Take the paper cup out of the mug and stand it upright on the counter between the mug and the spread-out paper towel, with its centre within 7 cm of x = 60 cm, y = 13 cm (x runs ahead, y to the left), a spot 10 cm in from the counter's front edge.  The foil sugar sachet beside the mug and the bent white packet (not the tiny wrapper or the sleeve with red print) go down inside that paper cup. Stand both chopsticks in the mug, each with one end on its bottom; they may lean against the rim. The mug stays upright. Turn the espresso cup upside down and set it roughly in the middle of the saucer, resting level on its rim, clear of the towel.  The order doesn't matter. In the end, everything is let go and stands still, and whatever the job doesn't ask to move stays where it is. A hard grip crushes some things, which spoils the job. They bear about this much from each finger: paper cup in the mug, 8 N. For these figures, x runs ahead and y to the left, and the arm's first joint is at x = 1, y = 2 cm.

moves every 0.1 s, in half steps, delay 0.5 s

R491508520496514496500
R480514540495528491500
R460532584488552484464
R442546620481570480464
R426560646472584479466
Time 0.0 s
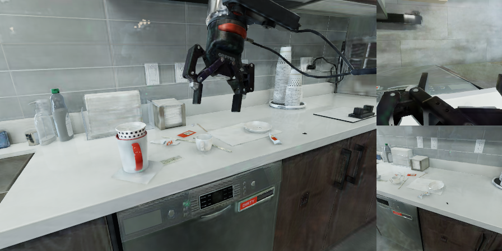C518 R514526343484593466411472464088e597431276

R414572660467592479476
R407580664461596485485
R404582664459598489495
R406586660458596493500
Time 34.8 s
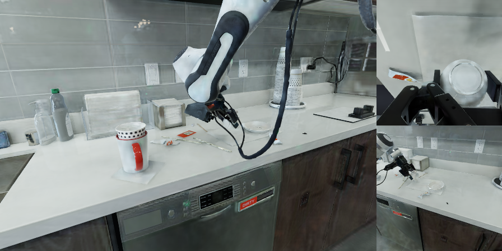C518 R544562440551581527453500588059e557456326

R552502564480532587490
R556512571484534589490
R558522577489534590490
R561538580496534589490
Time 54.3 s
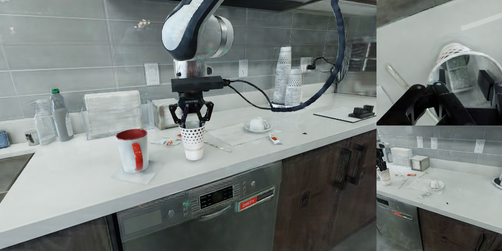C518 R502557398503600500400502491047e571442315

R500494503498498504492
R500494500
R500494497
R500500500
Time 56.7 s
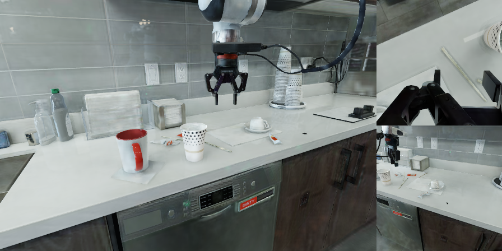C518 R534537413499599484400499499058e580440317

R630568581470510498500
R622586575473510498500
R614600569476508498500
R579602549482506498500
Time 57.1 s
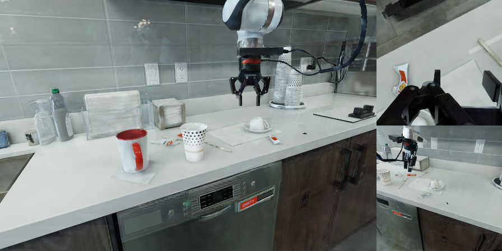C518 R554541422497596472400499505058e582446328

R550596533486502497500
R518562519490500495500
R501526510493500493500
R494500508496500493500
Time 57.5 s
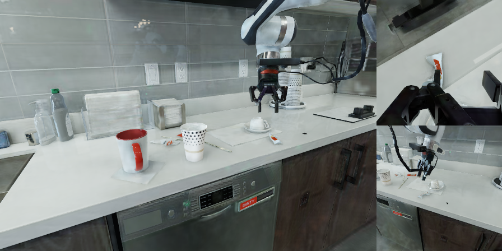C518 R578552433493591459401498512058e587461345

R496488504496500493500
R496488501495500494500
R499492499495500494500
R500500500496500493500
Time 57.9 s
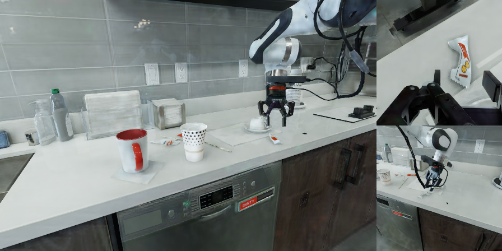C518 R587567437491589455401497515058e591473354

R501504501497502494500
R501506501497502494500
R503504500
hold
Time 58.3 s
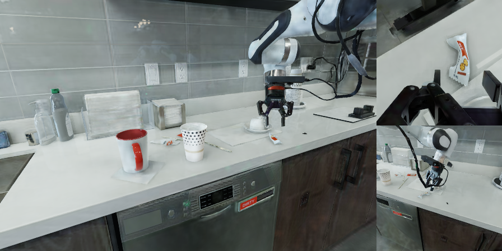C518 R586566438491588454401498514058e591475355

R504498502
R503496500
R501496499
hold
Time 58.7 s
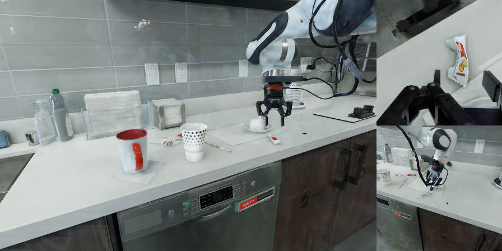C518 R586567438493588453401500514058e590477355

hold
hold
hold
hold
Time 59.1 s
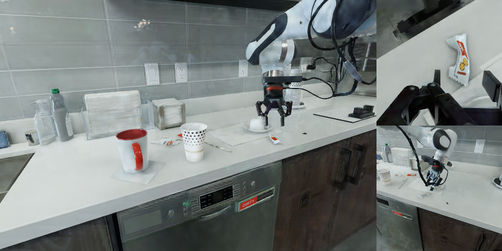C518 R586567438494588453401501514058e590478356

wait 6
R493512493501494501500
R488526487501488501500
R489526488501488501500
R492530491504488502500
R496528496504490502500
R500528497506492503500
R501526499506494503500
R500524500506494503500
R500522500506494503500
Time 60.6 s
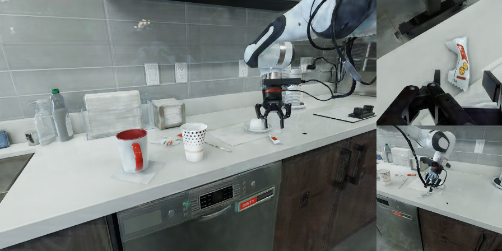C518 R585569437495587451401502512058e589478356

R500522500506494503500
R499520501506494503500
R500514503506494503500
R500510506506494503500
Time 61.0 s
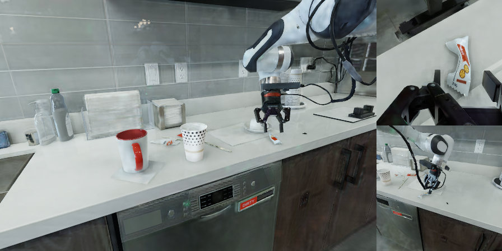C518 R585573435496587451401502511058e588478356

R500506506506494503500
R501504507506494503500
R501504507507494502500
R501504507507494502500
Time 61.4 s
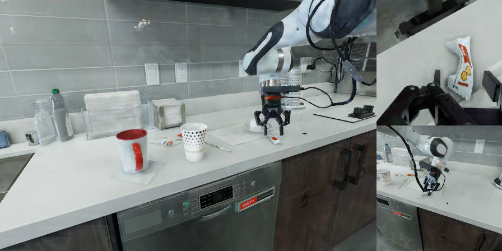C518 R585576434496587450401502510058e588478356

R501504504504496502460
R500500500503498500460
R501500499501498501460
R501498499501500501460
R503498500500500500463
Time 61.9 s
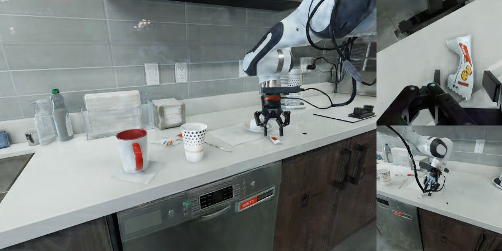C518 R585576435496587451400501510058e588477356

R501500501500500500469
R501500501500500500469
R501502501500500500469
hold
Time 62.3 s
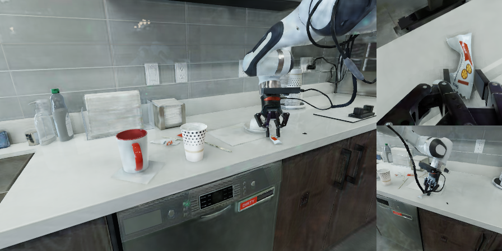C518 R584577435497588453400500508034e588476355

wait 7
R494474500504500499490
R489448497508500500490
R455412482523500498490
R425384464534502498490
R390372438543502496490
R371370415547504494490
R365382399551506493490
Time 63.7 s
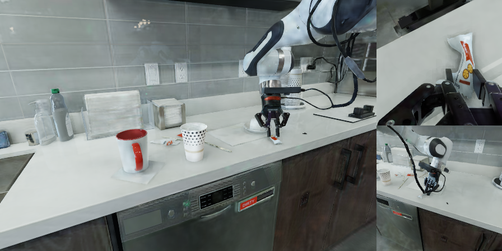C518 R585576435497589454400500507030e588474354

R366396392554506493490
R368410391555506495490
R368418394557506496490
R365424399558506498490
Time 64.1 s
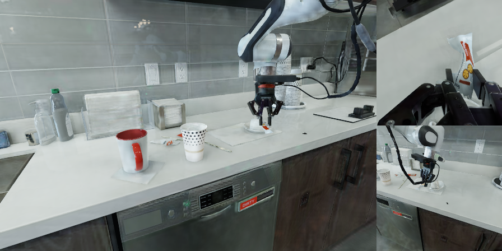C518 R573562437498595470400499506030e584460343

R364426405558506498490
R360432409557504499490
R359436413557504499490
R357450420554506499490
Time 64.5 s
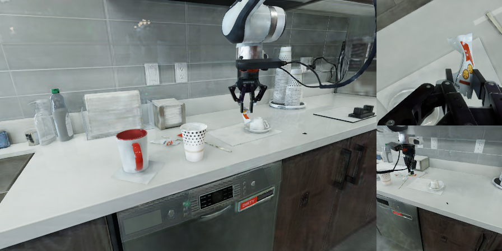C518 R550546427501600498400501505030e582441319

R357462426551506502490
R386492445538506503490
R416518463527506502490
R458518490514508503490
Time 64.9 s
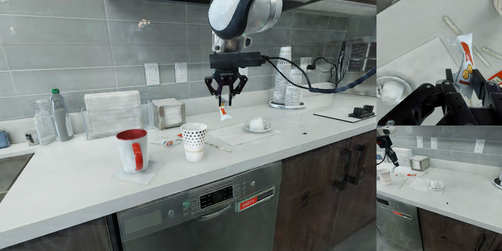C518 R528536414503596528400502505030e585434301

R480512508508506503490
R491502517504506504490
R492496518504506504490
R494494517504506504490
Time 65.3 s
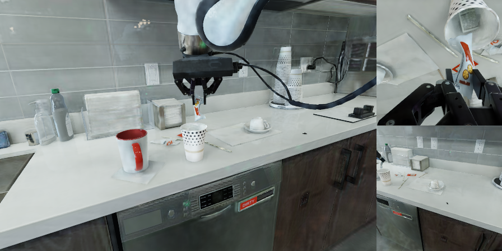C518 R507532402504587550400502505030e584432295

R494494517504506504490
R494494514
R493496512
R493498510
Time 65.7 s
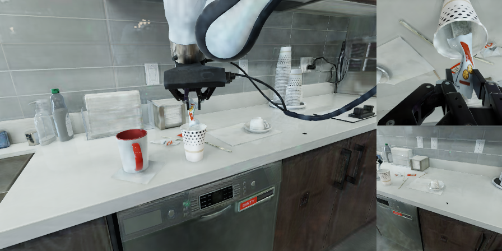C518 R503535399504585553400502505030e583433295

R494500505
R496500501
hold
hold
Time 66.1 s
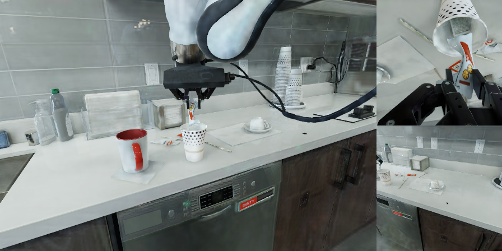C518 R504534401504584554400500508030e583433295

hold
hold
hold
R501524501
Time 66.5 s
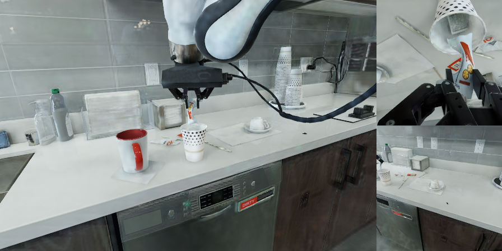C518 R503534402504584554400499508030e582433296

R501550504
R501582504
R499606501
R500610497
R500604497
R502570496
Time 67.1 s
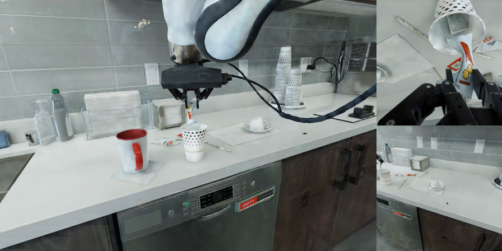C518 R502535402504584554400500508030e582433297

R503538497
R501512499499498501514
R501498499501498501507
R503496500501498501507
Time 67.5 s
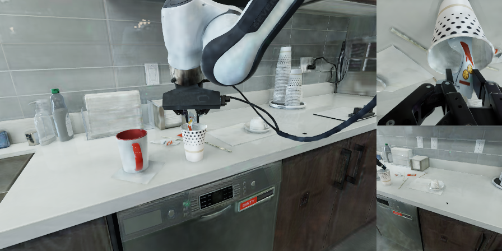C518 R502549403505584555400501508030e578435303

R503496500
R503496497
R503498494
R502498493
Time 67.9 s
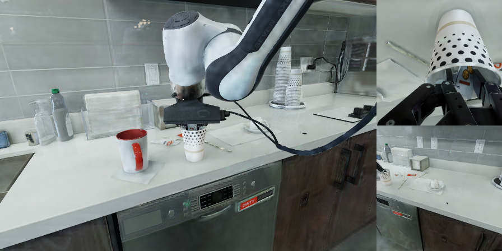C518 R502556402505584554400501508033e575437307

R502498493
R503498494
R504498496
R504498496
